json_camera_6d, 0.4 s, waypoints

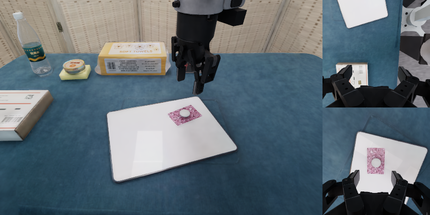R 67 -62 421, 0 76 65, 48 57 -66, 60. L -251 -123 205, 1 79 62, -2 62 -79, 85. Camera 342, 0 -76 -65
{"right": {"position": [0.067, -0.062, 0.421], "rotation": [0.875, -0.315, 0.369, 0.485, 0.571, -0.663], "gripper": 0.060}, "left": {"position": [-0.251, -0.123, 0.205], "rotation": [1.000, 0.002, -0.024, -0.020, 0.618, -0.786], "gripper": 0.085}}

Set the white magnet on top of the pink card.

{"done": true}
